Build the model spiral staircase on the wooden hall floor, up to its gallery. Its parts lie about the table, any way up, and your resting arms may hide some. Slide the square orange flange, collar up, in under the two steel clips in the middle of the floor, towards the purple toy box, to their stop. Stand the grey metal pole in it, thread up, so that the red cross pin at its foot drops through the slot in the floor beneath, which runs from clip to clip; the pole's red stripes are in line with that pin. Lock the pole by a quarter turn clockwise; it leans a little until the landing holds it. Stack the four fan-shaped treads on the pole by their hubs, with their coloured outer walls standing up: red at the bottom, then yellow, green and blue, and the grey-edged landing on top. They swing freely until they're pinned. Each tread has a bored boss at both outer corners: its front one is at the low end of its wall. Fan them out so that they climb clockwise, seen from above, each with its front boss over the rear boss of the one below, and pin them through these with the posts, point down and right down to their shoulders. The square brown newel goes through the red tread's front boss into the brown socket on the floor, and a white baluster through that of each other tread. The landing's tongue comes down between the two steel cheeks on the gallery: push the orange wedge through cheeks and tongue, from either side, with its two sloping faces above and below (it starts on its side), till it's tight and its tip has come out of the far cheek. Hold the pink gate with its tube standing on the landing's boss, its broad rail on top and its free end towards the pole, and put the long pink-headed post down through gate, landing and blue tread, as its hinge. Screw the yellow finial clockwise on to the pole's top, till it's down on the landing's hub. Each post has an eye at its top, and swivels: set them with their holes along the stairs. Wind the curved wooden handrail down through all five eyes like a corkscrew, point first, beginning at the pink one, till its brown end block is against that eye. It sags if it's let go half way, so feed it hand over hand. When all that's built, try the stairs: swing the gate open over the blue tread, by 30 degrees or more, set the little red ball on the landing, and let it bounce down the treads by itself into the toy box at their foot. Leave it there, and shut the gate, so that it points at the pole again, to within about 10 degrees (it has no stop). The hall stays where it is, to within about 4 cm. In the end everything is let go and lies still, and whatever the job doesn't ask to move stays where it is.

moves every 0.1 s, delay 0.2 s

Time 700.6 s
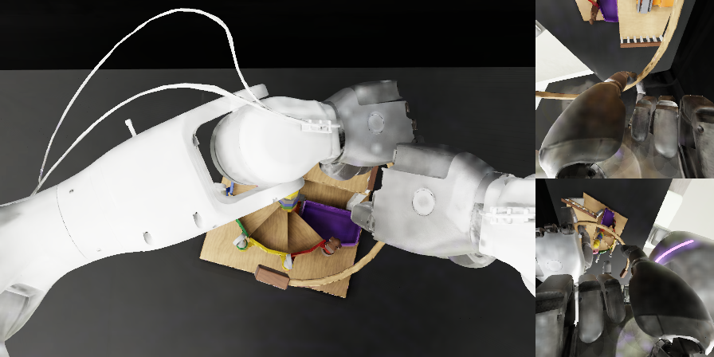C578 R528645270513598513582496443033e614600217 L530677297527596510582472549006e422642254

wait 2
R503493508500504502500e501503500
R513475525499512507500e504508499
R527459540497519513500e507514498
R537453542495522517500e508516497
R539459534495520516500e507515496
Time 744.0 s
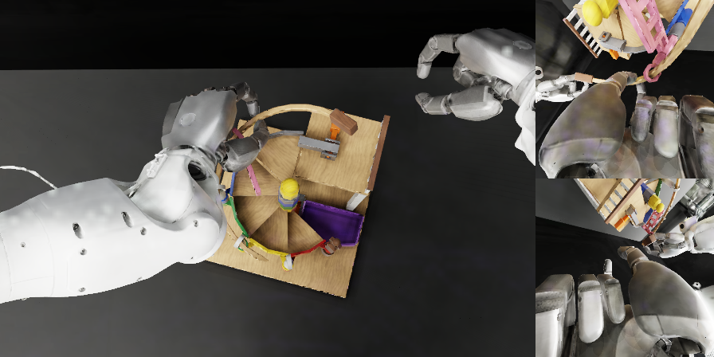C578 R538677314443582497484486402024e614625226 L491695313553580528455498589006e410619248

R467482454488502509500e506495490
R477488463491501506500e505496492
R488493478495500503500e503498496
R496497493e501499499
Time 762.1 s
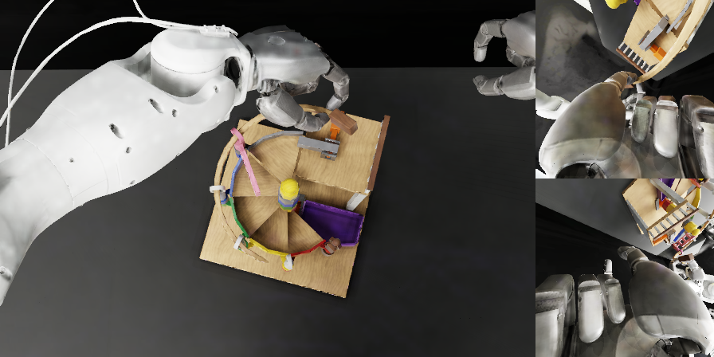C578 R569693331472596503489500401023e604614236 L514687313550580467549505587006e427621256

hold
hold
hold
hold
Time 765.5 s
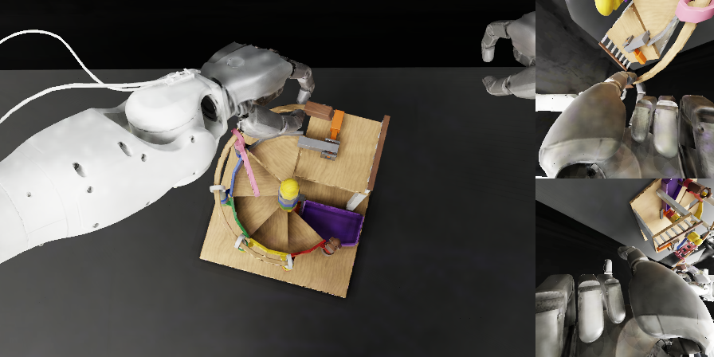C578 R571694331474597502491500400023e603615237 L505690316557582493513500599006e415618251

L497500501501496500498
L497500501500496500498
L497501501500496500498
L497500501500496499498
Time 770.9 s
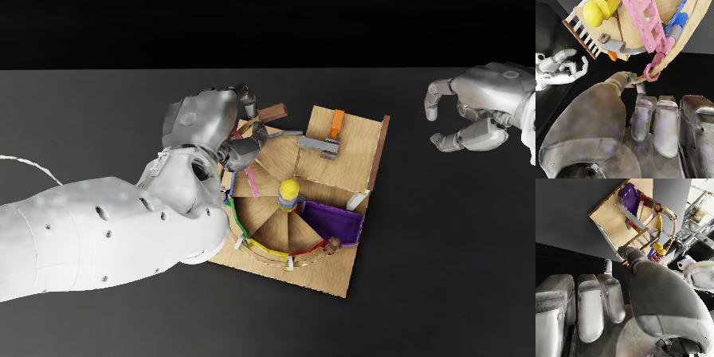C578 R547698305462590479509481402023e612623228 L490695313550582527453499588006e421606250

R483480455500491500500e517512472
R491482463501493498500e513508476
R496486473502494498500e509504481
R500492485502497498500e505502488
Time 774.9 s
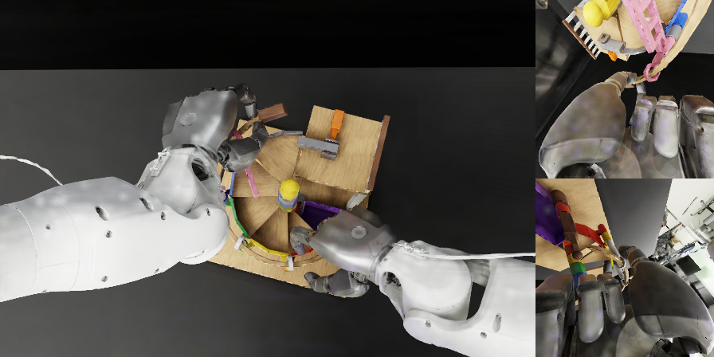C578 R508719265462591485531497405027e608641232 L490695313550582527453499588006e421606250

R498503499
R499501499500500501471
R500500500500500501471
hold
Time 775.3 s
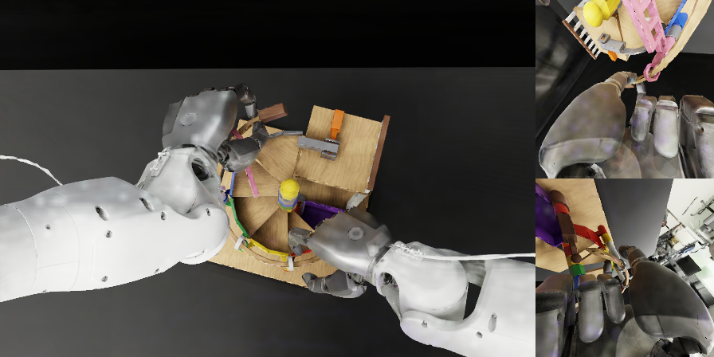C578 R507720265461591485531498405006e608641233 L490695313550582527453499588006e421606250

hold
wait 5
L500500500500500500514
L499500500500500500506
L499499500500500500511
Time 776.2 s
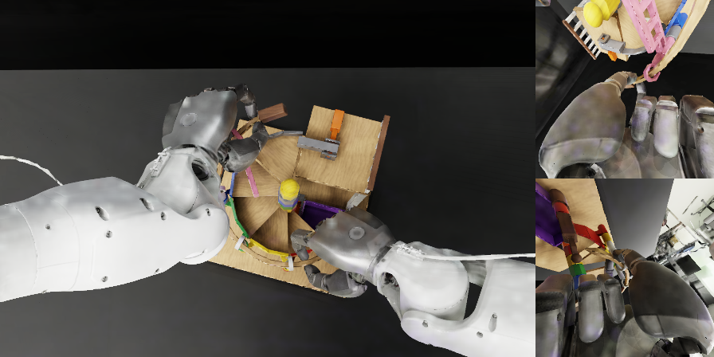C578 R507720265461591485531498405006e608641232 L490695313550582527453499588006e421606250

L499498499500500500511e506493500
L499499499500500500512e508492500
L501499500501500500507
L497494498
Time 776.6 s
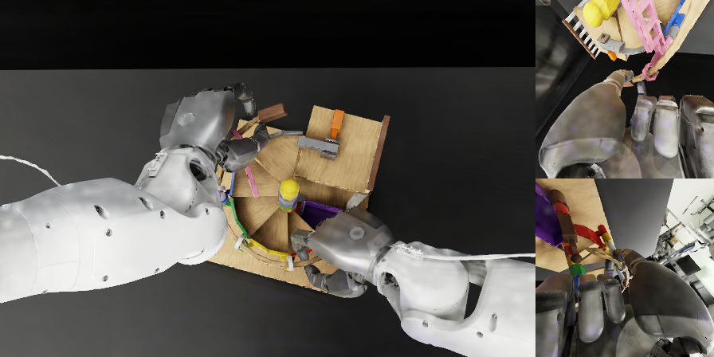C578 R507720265461591485531498405006e608641232 L489695312550582527453499588021e421604249

L493489496
L490477496
L488467494
L490470496e494474481
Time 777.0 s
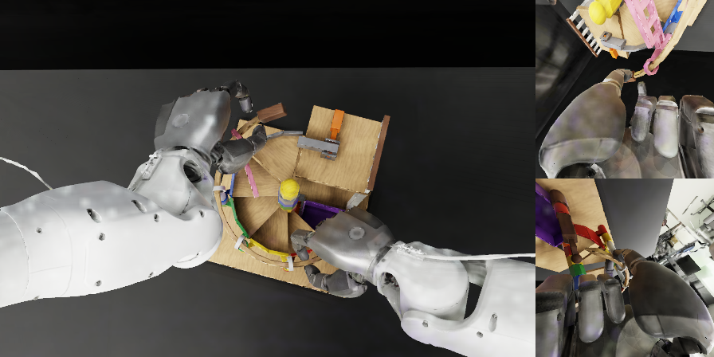C578 R507720265461591485531498405006e608641232 L487689311550582527453499588023e420599246

L493476498e499478485
L497487499
L499497500
hold
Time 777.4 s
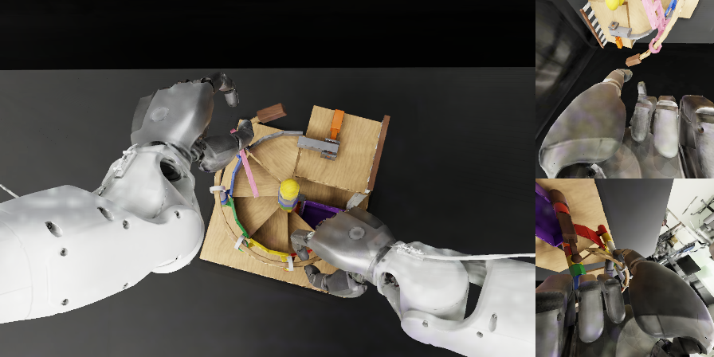C578 R507720265461591485531498405006e608641232 L484679310550582528453499588023e417592240

hold
L501499502500502500500e497502500
L503495511502506499500e492508501
L502491522505511499500e485516502
L495491529506515500500e478523501
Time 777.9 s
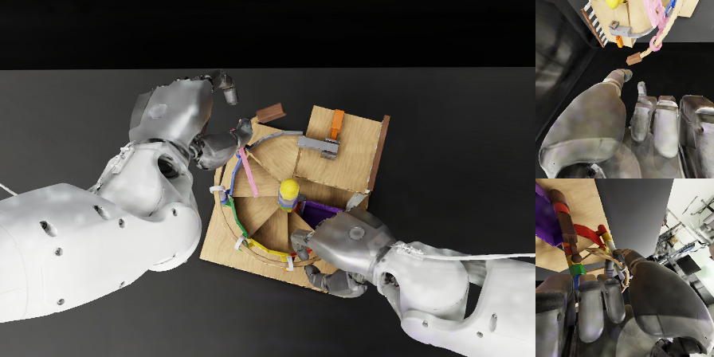C578 R507720265461591485531498405006e608641232 L485678312552581527457498590023e415594240

L481495534506516502500e474528499
L462502534505515506500e472532496
L442512530502512510500e471533492
L423523524499508513500e472533489
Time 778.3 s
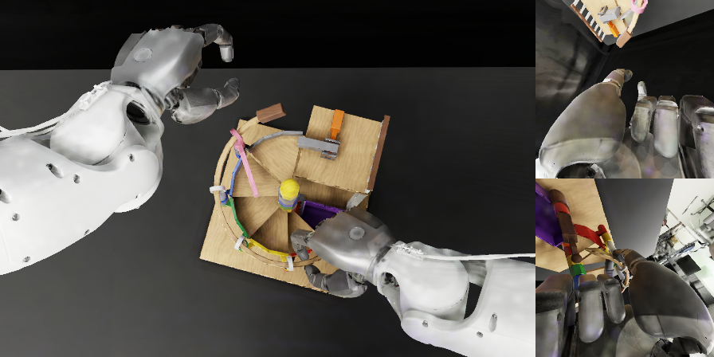C578 R507720265461591485531498405006e608641232 L477676326554582521481487597023e405605240

L411531514496504514500e475531486
L407535502492501514500e478527485
L413533493490499512500e482522486
L431526489491498509500e487516488
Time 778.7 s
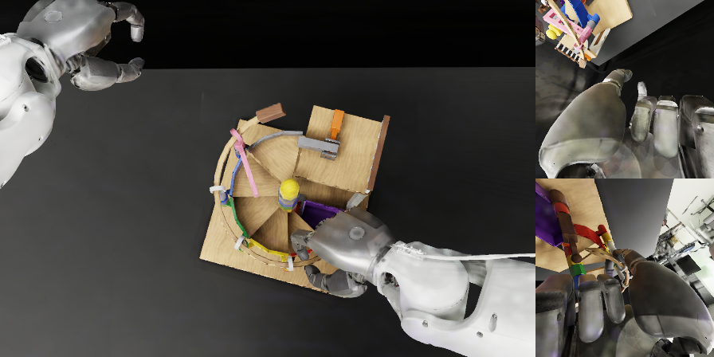C578 R507720265461591485531498405006e608641232 L435689333535593510492492599023e394618234

L459516492494498505500e493509493
L485506497e498503497
L498501499
hold
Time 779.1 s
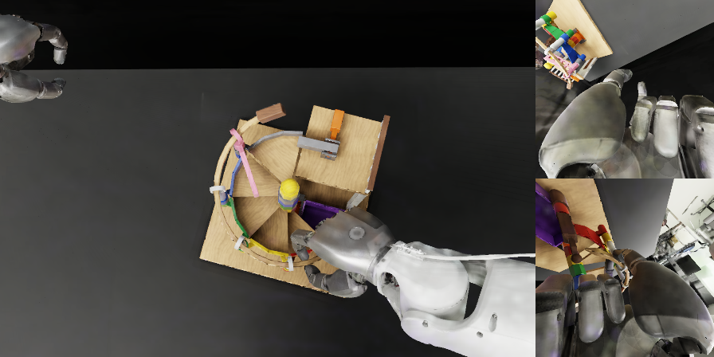C578 R507720265461591485531498405006e608641232 L421695330528596504490499599023e391622231

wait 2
R501501501501499500498
R502502502
R502502503501498499498
R503502503502498499498
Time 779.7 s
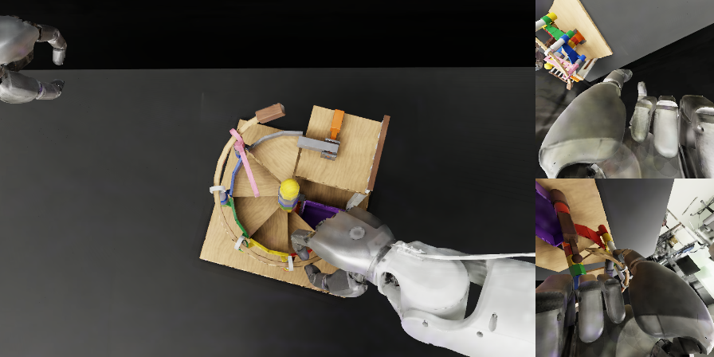C578 R508721266461591485532498405006e608641232 L421695330528596504490499600023e391622231

R503501503
R502501503502499500498
R502501503502498500498
R502501502
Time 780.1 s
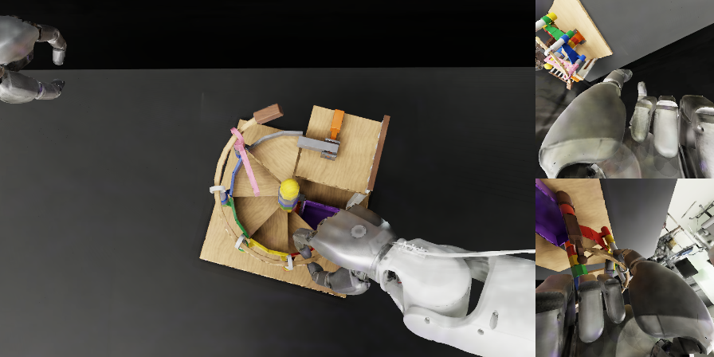C578 R509721266462592486534500406006e608641232 L421695330528596504490499600023e391622231

R502501502501498500498
R503501503501496500498
R503501503501496500498
R503501502500497499498
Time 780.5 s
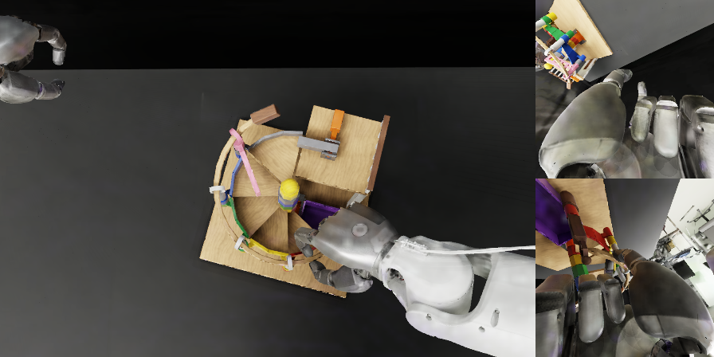C578 R510722267463592486538501408006e608641232 L421695330528596504490499600023e391622231

R504501502500497499498
R504501502500496500498
R503501502500496500498
R503501502501497500498
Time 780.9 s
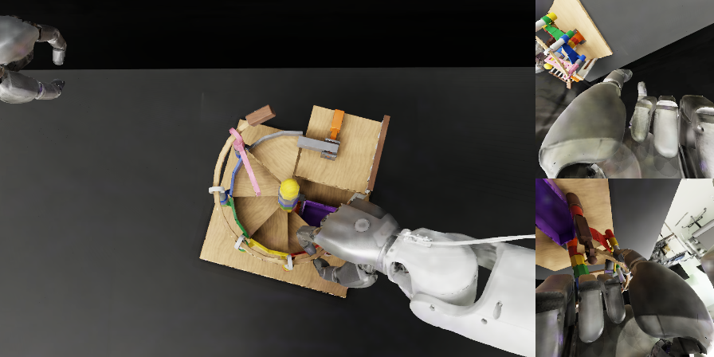C578 R511722268464592483543501410006e608640233 L421695330528596504490499600023e391622231

R503501501501497500498
R503501502500497500498
R503501503500496500498
R503501502500496500498
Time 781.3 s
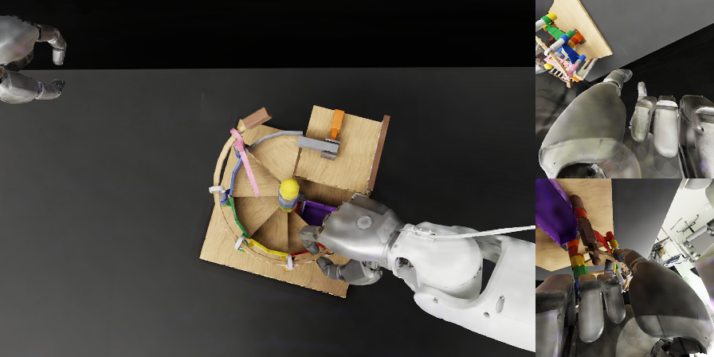C578 R512723268465592482548501412006e608640233 L421695330528596504490499600023e391622231

R503501502500497500498
R503501502501497500498
R503501502501496499498
R503501503500496500498
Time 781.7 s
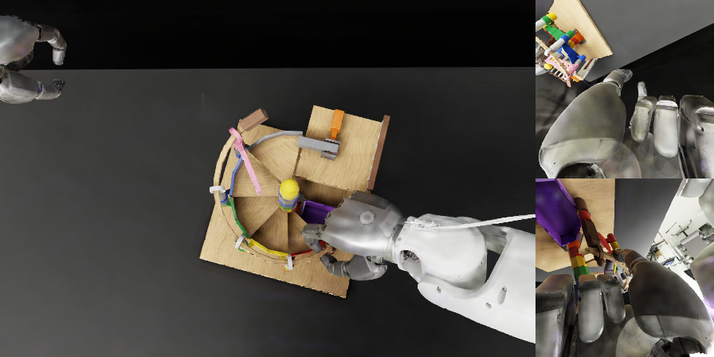C578 R514723269466592480553501415006e607640233 L421695330528596504490499600023e391622231

R502501502500497500498
R502501502500497500498
R503501502500496500498
R503501502501496500498
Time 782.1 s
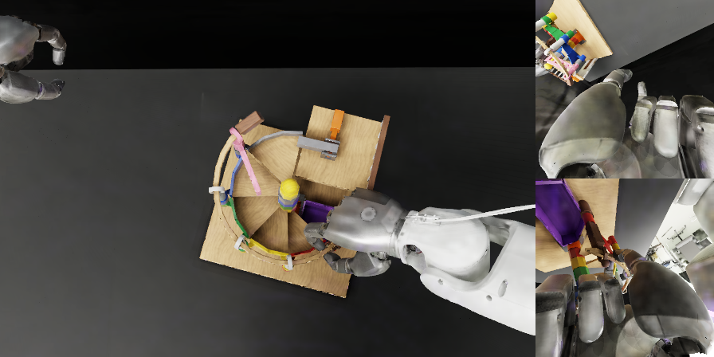C578 R515724269466592478557501418006e607639234 L421695330528596504490499600023e391622231

R500500500500500500498
R500500500500500500498
hold
hold
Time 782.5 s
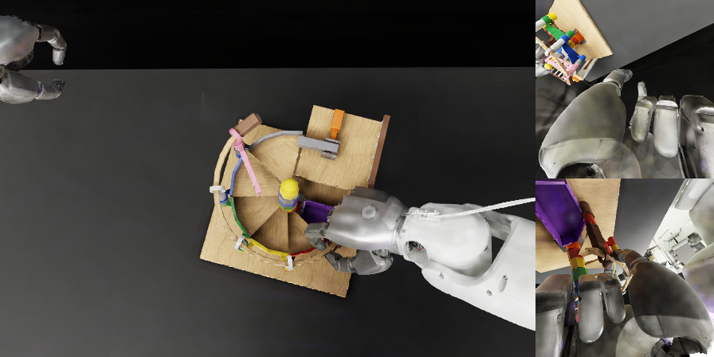C578 R515724269467591477559501420006e607639234 L421695330528596504490499600023e391622231

hold
hold
R500500501500500500514
R500500501500500500507
R501499501500500500513
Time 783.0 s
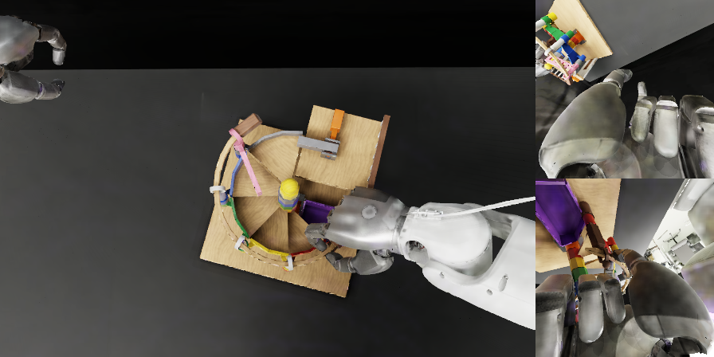C578 R515724269467591477560501420006e607639234 L421695330528596504490499600023e391622231

R501498501500500500511
R501498501500501500510
R501498501500501500506
R503492503
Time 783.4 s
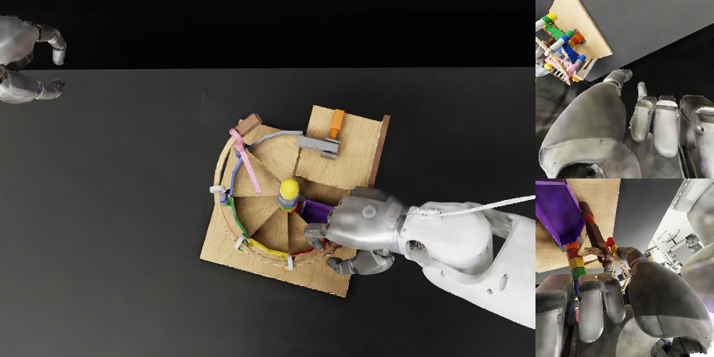C578 R515724269467592477560501420021e607639234 L421695330528596504490499600023e391622231

R505485505
R508472508
R510462510
R508468506
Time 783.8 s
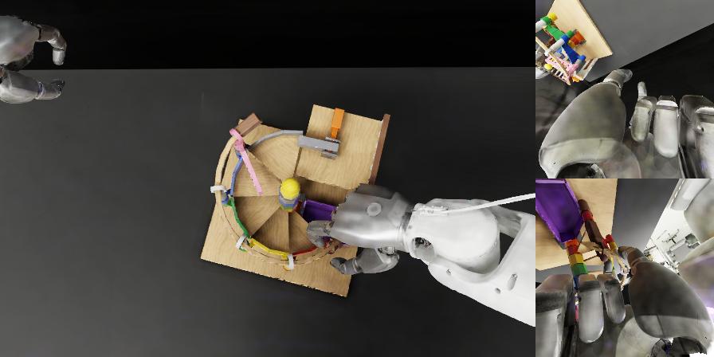C578 R518717271467592477560501420023e609636232 L421695330528596504490499600023e391622231

R505475504
R502487502
R500497501
hold
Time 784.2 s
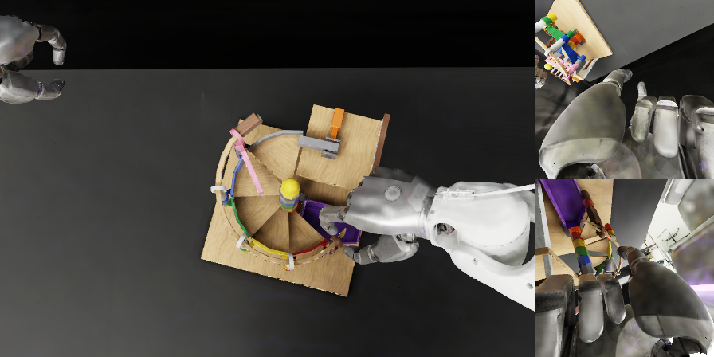C578 R520706273467592477560501420023e612631229 L421695330528596504490499600023e391622231

hold
R503493503
R506486507
R511475513
R515468517
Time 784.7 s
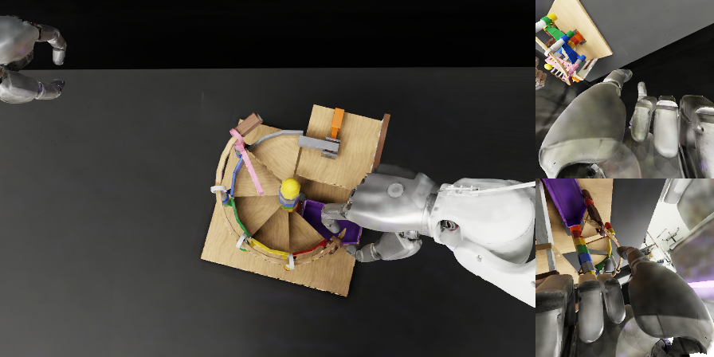C578 R521703274467592477560501420023e613629228 L421695330528596504490499600023e391622231

R513474515
R509482511
R504491505
R501497501
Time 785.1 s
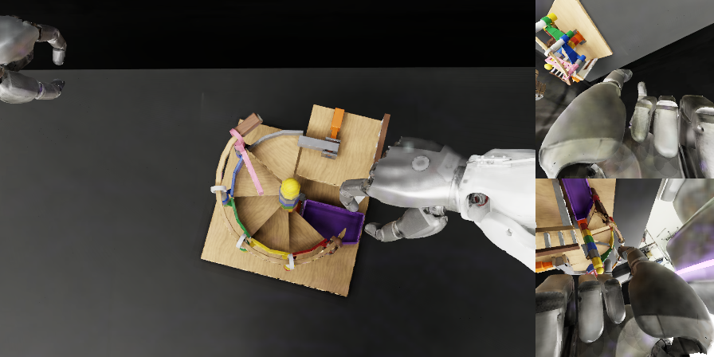C578 R526693280467592477560501420023e614626226 L421695330528596504490499600023e391622231

hold
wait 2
R504501507501502499500e500500501
R514503527501508498500e498501503
R527505549501516496500e496503506
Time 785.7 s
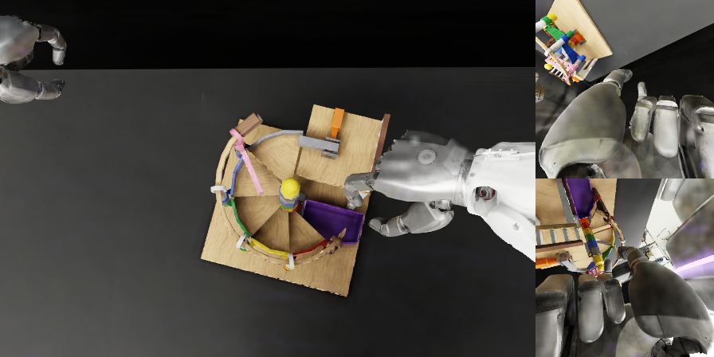C578 R527692281467592478559501419023e614625226 L421695330528596504490499600023e391622231

R540506563501522494500e495504507
R551505569501526494500e494505508
R557504567501528494500e494505509
R559502560501527495500e493505508
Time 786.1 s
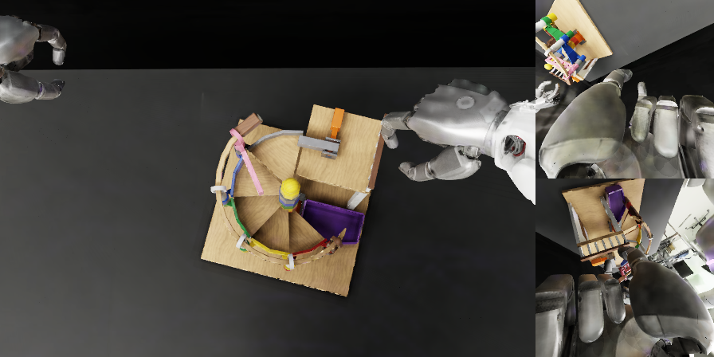C578 R544694308469595490530499405023e612627229 L421695330528596504490499600023e391622231

R555500548501523496500e494505507
R545500534501518497500e495504505
R527500518500511499500e497502503
R509500506500504500500e499501501
